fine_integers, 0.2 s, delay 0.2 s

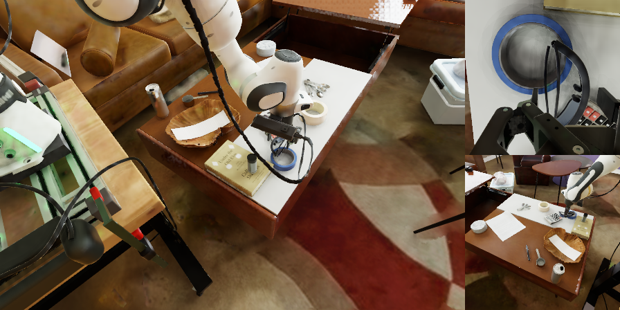R 599 -239 36, -1 1 -100, -28 96 1, 73. Camera 149 -591 699, 35 51 -79, 76 -65 -9
59914,-23886,3634,4492,-31028,-97,7309

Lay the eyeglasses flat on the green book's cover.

59967,-23919,3537,4356,-31052,41,2967
